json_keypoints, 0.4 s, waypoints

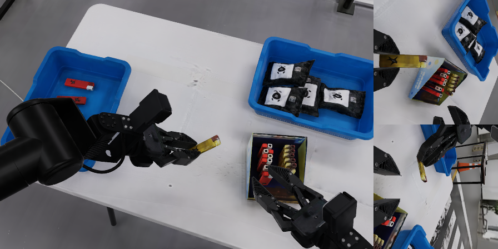R 397 1 145, 55 75 -36, 80 -59 0, 42. L 419 167 117, 38 -63 -67, -80 -59 10, 23. Camera 126 82 874, 42 14 -90, 31 -95 0
{"right": {"points": [330.2, -89.4, 187.5, 371.7, 19.2, 144.6, 421.4, -17.5, 144.4]}, "left": {"points": [372.9, 243.3, 197.4, 401.7, 154.7, 118.8, 435.7, 179.9, 114.4]}}

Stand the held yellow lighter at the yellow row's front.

{"right": {"points": [364.8, -106.1, 185.8, 370.9, 15.3, 161.5, 430.5, -2.5, 167.9]}, "left": {"points": [395.2, 245.6, 195.8, 400.1, 137.1, 142.4, 431.4, 142.5, 143.7]}}
